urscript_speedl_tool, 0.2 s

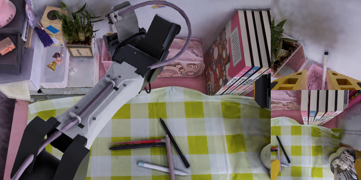R 297 508 218, -4 90 44, 100 3 3, 94. L -51 617 422, -47 46 75, 86 6 50, 23. Camera 813, 0 92 39, 100 0 0

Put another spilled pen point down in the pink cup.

speedl(in_tool([0.000, 0.000, 0.000, 0.00, 0.00, 0.00]), a=5) # right
rq_move(0) # right
speedl(in_tool([-0.015, 0.017, -0.078, -0.10, -0.35, -0.01]), a=5) # left
rq_move(173) # left
